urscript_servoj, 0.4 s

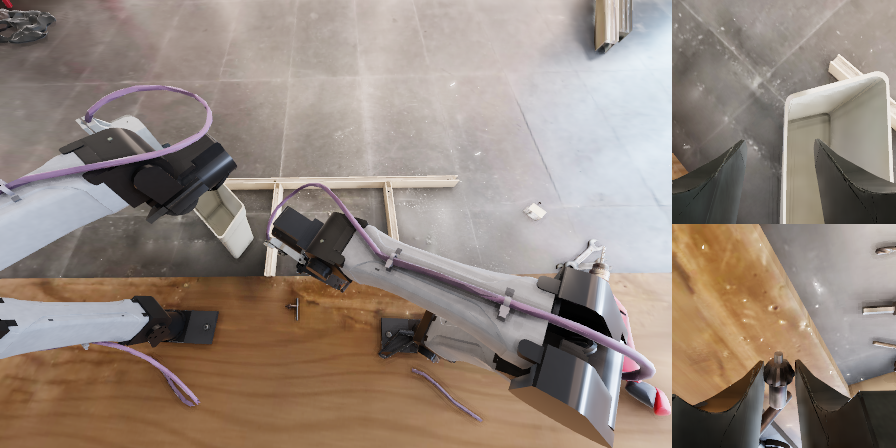R joints 60 86 60 -55 -2 -6, 124 -91 76, 5 15 -99, 91 -41 -1, 20. L joints -38 85 75 -80 -60 -83, 273 262 204, 53 69 -50, 75 -65 -11, 45. Camera 30 -103 618, 38 3 -92, 4 -100 -2
servoj([1.0493, 1.4988, 1.0426, -0.9557, -0.0318, -0.1005]) # right
rq_move(197) # right
servoj([-0.6559, 1.4873, 1.3111, -1.3991, -1.0471, -1.4534]) # left
rq_move(122) # left

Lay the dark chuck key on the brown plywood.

servoj([1.2486, 1.5213, 1.0686, -0.9442, 0.0740, 0.3984]) # right
rq_move(255) # right
rq_move(120) # left
